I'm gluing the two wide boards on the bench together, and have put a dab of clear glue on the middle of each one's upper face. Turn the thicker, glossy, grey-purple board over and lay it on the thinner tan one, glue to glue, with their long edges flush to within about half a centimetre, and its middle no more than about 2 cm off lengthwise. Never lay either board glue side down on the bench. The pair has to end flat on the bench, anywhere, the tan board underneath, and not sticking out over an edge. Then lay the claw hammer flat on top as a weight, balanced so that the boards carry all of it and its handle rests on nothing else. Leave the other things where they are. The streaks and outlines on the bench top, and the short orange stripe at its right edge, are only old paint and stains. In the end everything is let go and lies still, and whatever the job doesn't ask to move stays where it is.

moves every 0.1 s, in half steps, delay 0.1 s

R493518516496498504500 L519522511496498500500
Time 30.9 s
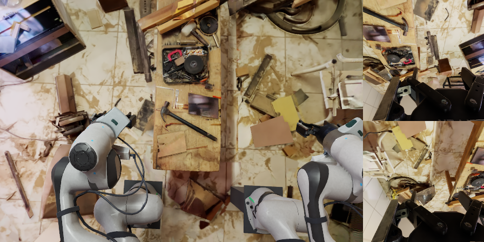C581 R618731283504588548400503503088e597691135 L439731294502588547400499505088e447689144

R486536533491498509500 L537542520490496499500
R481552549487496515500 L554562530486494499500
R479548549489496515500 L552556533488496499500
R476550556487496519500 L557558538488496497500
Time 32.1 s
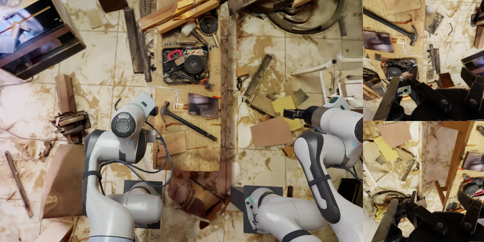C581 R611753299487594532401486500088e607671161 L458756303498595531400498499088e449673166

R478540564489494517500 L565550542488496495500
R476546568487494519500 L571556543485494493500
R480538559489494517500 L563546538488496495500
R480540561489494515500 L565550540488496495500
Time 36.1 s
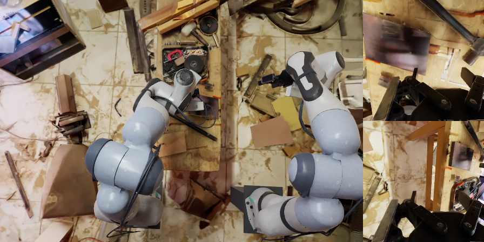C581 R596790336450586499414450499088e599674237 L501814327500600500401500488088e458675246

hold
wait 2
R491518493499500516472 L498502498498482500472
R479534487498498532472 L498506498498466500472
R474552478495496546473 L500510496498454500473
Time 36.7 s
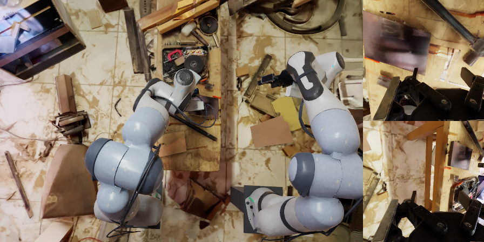C581 R594791336444583500417444499071e600675239 L501814327500600500402500481071e458675246

R474562476495494550489 L502512494498450500489
R472564478495494552500 L504512494500448500500
R469562484495494552500 L504512494500446498500
R465558486496492554500 L503512492500446498500
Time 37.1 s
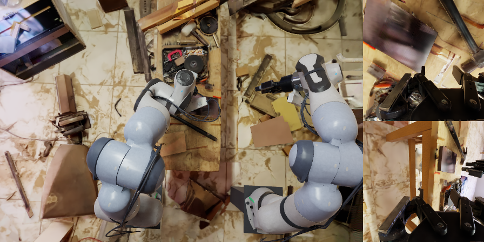C581 R590800331424564497436424499060e603682248 L501816327499600500410500455060e459676246

R465556486496492554500 L501512490500446498500
R465556486496492554500 L501512488498444498500
R467558486496494554500 L501512486498444498500
R467558484496494556500 L501512486498444496500
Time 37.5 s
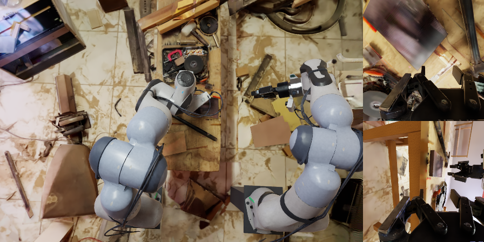C581 R585809327409540494460408499060e610694259 L500818326498600501426499432060e461676247

R467558484496492556500 L503512486498444496500
R459560483496492556500 L503512486498444496500
R453564483496492556500 L503512484498444496500
R437564486497494540500 L503512484500450496500
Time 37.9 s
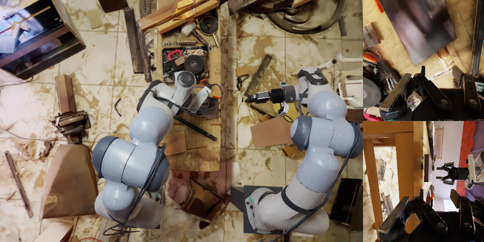C581 R579817324401512492488401499060e617710268 L500820326498600501448499415060e463677247

R431558491496494526500 L503510484500456496500
R429544493497494512500 L503508482498464496500
R436526496498494506500 L501506482498470494500
R458510497 L501504484498480494500
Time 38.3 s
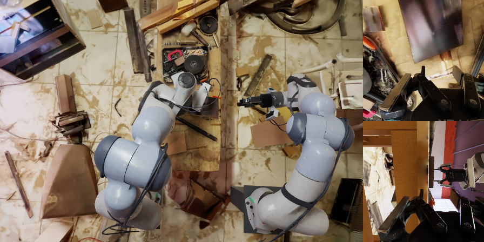C581 R570826322400499491501400500060e619723272 L501821326498600501465500406060e464677248

R476504498 L499506482498472496500
R488504497 L501508482498460496500
R492504497 L501512480498450496500
R492504497 L503512480498446496500
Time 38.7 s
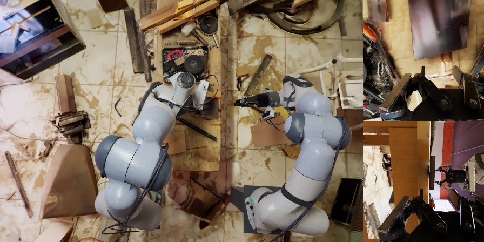C581 R568826323400499491501400499060e618724273 L500822326498600501481501402060e465678248

R492504497 L501520480498460496500
R492502495 L501522482498476496500
R494500496 L501524482498488496500
R498498496 L501522484498494496500
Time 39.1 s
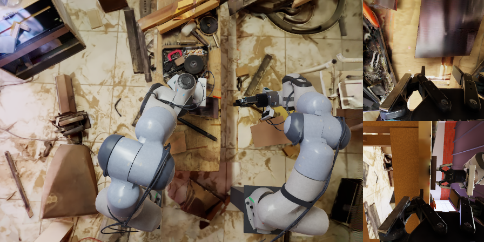C581 R567827323400500490500400499060e618724273 L500824326498600501496501400060e466678248

R502498496 L501520484498496496500
R504496498 L501520486
R504496498 L501516486
R504496498 L501514486
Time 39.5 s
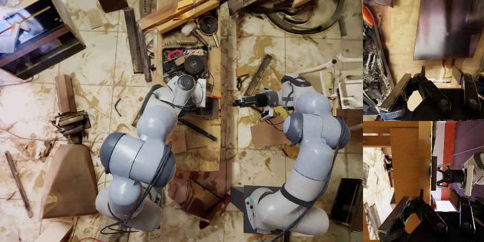C581 R566827323401500490500400500060e618724273 L500827325499600501497501400060e467680250

R504496498 L501510486
R504496498 L501506488
R504496496 L501504488
R504498496 L501502488
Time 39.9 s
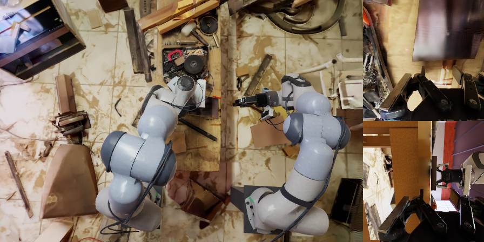C581 R566827323401500490500400500060e618724273 L500829325499600501497501400060e467680251

R504498496 L501500488
R502498494 L501500488
R502500494 L501500488
R500500494 L499500490
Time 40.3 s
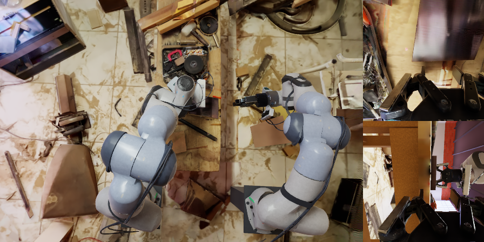C581 R567827323401500490500400500060e618724273 L501829325499600500499500400060e467680251

R500500494 L497498492
R500500496 L498496496
L498496498
L498494498
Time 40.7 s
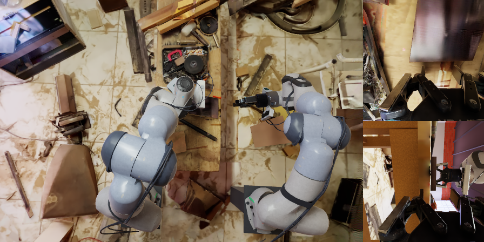C581 R567827322401500490500400501060e618724273 L501830324500600500498500400060e467680251

L500494498
L500494498
L500494498
L500494498
L500494498
L500496498
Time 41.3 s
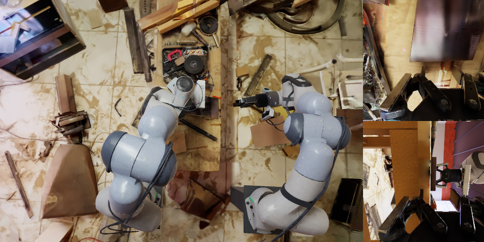C581 R567827322401501489499400500060e618723273 L501829324500600500498500400060e467680251

hold
hold
hold
hold
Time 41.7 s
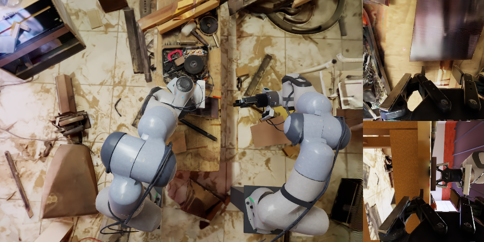C581 R567827322401500490499400500060e618723273 L501829324500600500498500400060e467680250

hold
L510504499
L518508499
L524510500
L526512502
L530514500500492500500
L536516500500488500500
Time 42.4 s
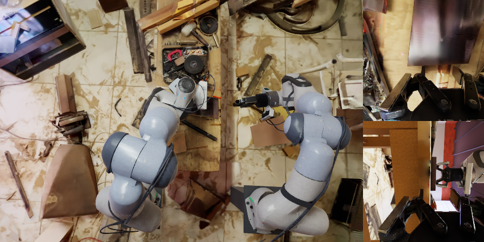C581 R567827322401500490500400500060e618723273 L503829322500600500497500400060e468680250

L542516499500484500500
L546516499500482500500
L544514499500482502500
L540512503500484502500
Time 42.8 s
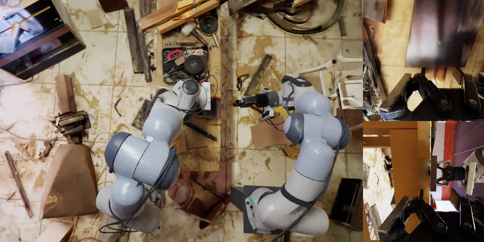C581 R567827322401500490500400500060e618723273 L508829320501600500503500400060e470680249

L537512508500486502500
L525512512500488502500
L523512513500490502500
L521512513498490502500
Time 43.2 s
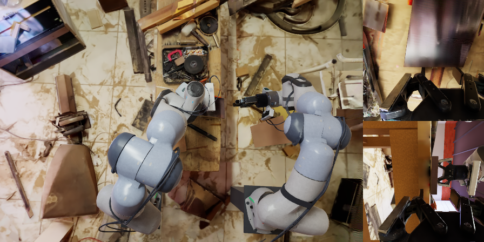C581 R567827322401500490500400500060e618723273 L512828319500600500507500400060e472680248

L525510510498488500500
L527510510498488500500
L525510510498490502500
L519510511498492502500
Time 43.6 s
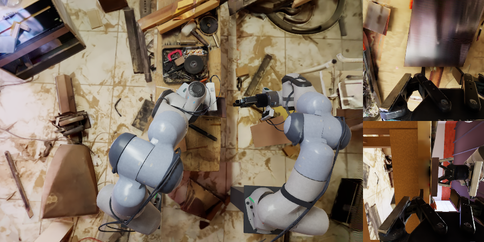C581 R567827322401500490500400500060e618723273 L514828318501600500510500400060e472680248

L515512511498494502500
L511512513498494502500
L509514513498494502500
L509514513498494502500
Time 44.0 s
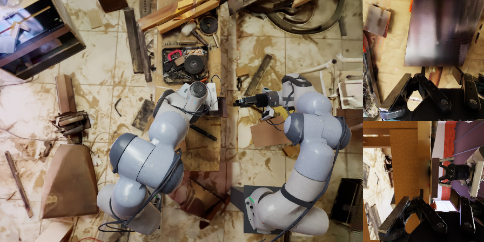C581 R567827322401500490500400500060e618723273 L515828318501600500511500401060e473680248

L509514513
L507512512
L505510508
L502506504
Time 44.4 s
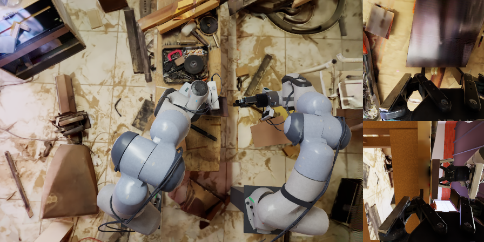C581 R567827322401500490500400500060e618723273 L516829319500600499513499401060e474681249

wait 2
L496498498
L496498498
L496498498
L496498498
L496498498
L496498498
L498498498
L498498498
L498498498
L498498498
L498498498
L498498498
L498498498
L498498498
R480500497 L492482499
R460500495500502500500 L488466499
R447498493 L484436493
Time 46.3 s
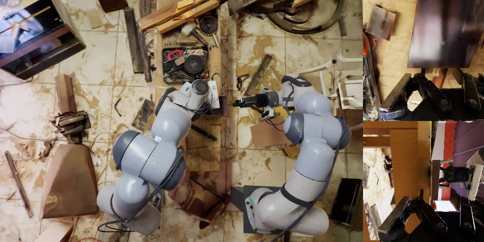C581 R566827322401500489500400500060e618723273 L516829320500600500513500401060e474682249

R441496494 L481412487
R448494497500506500500 L481402483500504500500
R458490503500506498500 L466402470500508500500
R468486506500508498500 L453410459500510500500
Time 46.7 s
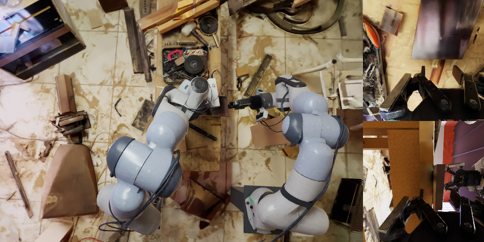C581 R558828319401500487500400500060e616723273 L514818320500600500513500401060e470676243

R477484512500510498500 L447424453500512500500
R481484513500510498500 L438432448500512498500
R483484513500510500500 L432436444500514498500
R485486513500508500500 L432440446500514498500
